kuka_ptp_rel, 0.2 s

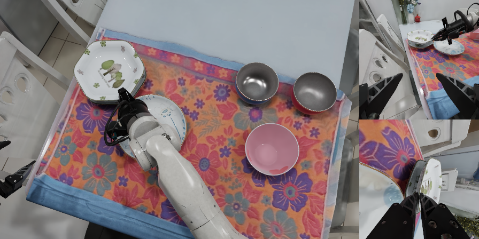R joints -63 -95 41 -79 -75 4 42, 482 221 75, 58 60 -55, 39 40 83, 5. L joints 131 -76 -151 -122 -8 28 -71, 243 412 124, 75 -28 -60, -36 -93 -1, 82. Camera 164 -27 942, 32 9 -94, 26 -96 0

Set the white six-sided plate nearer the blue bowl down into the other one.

R: PTP_REL {A1 1.62, A2 -2.23, A3 0.43, A4 3.05, A5 0.61, A6 0.83, A7 3.50}
R: GRIP(0.0)
